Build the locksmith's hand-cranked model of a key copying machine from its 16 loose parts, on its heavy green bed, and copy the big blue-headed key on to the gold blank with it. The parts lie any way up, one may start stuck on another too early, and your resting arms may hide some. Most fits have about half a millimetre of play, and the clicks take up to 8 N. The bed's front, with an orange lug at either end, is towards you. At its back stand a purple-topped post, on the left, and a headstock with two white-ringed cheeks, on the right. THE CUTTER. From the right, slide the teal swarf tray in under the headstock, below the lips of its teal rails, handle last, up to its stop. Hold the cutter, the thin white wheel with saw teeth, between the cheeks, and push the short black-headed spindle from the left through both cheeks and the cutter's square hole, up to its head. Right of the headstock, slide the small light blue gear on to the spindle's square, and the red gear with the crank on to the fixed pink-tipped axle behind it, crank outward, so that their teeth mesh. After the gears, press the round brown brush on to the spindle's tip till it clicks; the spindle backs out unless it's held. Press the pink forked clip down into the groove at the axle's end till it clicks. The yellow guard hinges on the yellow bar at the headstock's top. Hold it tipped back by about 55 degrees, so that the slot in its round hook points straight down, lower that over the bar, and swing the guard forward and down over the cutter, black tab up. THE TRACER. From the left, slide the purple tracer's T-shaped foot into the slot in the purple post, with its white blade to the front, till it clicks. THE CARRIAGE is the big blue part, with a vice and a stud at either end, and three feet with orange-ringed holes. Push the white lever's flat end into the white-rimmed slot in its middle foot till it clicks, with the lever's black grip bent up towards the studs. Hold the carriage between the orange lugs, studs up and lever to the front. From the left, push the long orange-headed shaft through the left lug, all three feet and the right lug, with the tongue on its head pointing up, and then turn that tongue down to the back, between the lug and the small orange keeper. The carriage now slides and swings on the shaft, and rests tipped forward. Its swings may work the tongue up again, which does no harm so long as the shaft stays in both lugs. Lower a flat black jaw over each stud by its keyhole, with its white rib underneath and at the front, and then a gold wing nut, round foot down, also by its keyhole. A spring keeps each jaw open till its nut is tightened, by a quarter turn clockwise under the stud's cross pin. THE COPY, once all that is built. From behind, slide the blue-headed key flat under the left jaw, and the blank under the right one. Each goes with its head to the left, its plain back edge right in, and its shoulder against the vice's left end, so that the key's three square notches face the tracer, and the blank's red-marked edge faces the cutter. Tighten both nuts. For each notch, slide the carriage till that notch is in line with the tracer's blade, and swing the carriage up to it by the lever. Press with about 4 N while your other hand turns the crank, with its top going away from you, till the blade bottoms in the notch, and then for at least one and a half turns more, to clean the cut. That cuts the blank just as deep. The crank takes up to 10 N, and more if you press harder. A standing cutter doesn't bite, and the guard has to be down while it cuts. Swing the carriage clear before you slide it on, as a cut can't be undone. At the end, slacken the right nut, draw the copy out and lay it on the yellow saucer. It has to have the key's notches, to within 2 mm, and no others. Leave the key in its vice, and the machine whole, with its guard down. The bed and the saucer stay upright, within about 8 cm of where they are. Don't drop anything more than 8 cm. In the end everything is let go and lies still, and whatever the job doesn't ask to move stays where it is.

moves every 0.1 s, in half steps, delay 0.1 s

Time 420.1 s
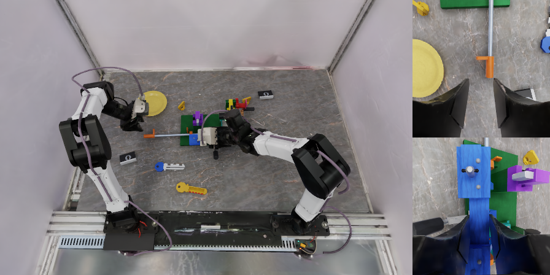C561 R495723374428561532499453588029 L425716385567574507503507400038

L514512473489504489500
L519516480491504490500
L520520483493504491500
L520524483493504491500
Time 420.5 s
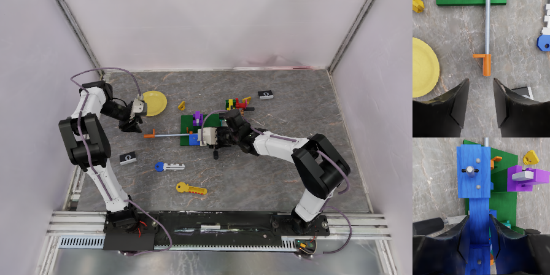C561 R495723374428561532499453588029 L425716384568573505503504400038

L519524482493502491500
L518522479491502490500
L518520479491502490500
L518518479491502490500
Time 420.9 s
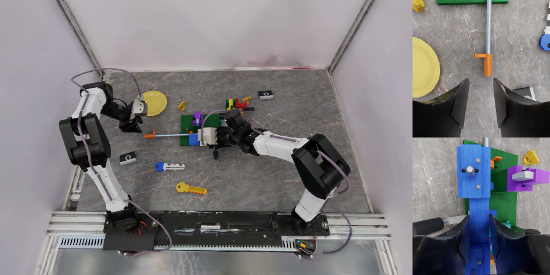C561 R495723374428561532499453588029 L424717384568573506503505400038

L518518479491502490500
L518518477489502489500
L517514481491502490500
L514506488495502491500
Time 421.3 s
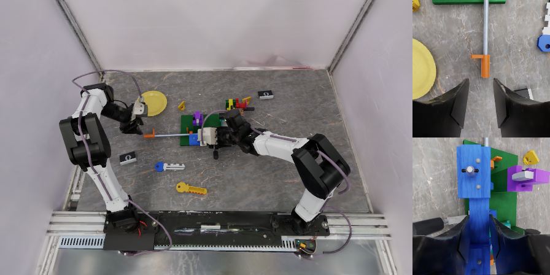C561 R495723374428561532499453588029 L425719383568573504503503400038

L510500491498502495500
L507496494
L505496493
L504496495
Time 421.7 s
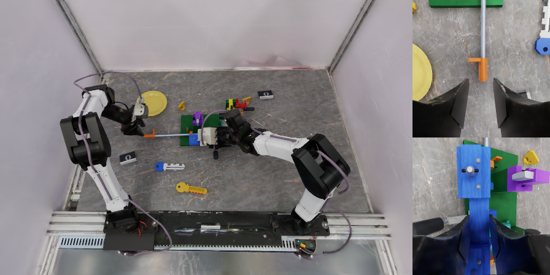C561 R495723374428561532499453588029 L426720382571571503502502400038

L503496497
hold
hold
hold
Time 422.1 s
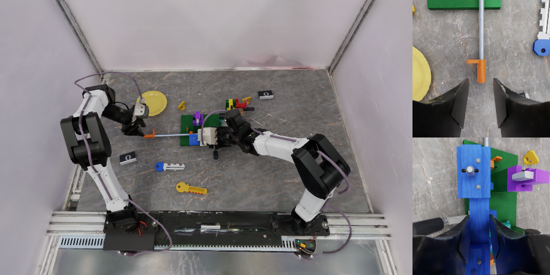C561 R495723374428561532499453588029 L427720381571571502502501400038

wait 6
L502516501
L504530502
L506540502
L504530510
L503528514
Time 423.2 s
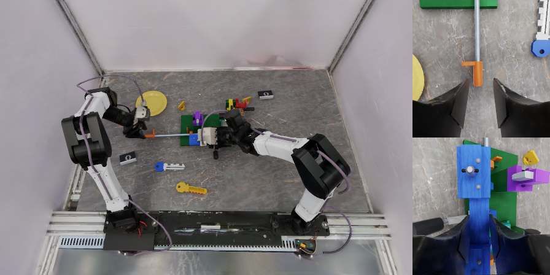C561 R495723374428561532499453588029 L428723380571570500501499400038

L503528514
L502532510
L502528510
L502528510
